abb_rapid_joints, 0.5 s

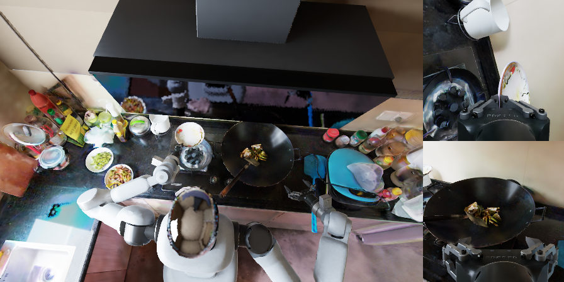R joints -142 49 110 122 54 -31 -50, 297 -453 286, 75 33 -58, 39 -92 -1, 102. L joints 44 -31 13 -137 -124 -46 -60, 489 156 232, 83 -11 -55, 51 -26 82, 4. Camera -93 -42 1394, 47 2 -88, 8 -100 2
T_ROB_R: MoveAbsJ [-142.3,48.6,110.0,122.1,53.9,-30.6,-49.7], vmax, fine, tool0;
T_ROB_R: g_MoveTo 101.8;
T_ROB_L: MoveAbsJ [44.0,-31.4,13.4,-136.7,-123.6,-46.4,-59.8], vmax, fine, tool0;
T_ROB_L: g_MoveTo 3.9;

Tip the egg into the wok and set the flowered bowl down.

T_ROB_L: MoveAbsJ [92.3,-24.1,-18.8,-135.1,-133.0,-46.1,-31.3], vmax, fine, tool0;
T_ROB_L: g_MoveTo 0.0;
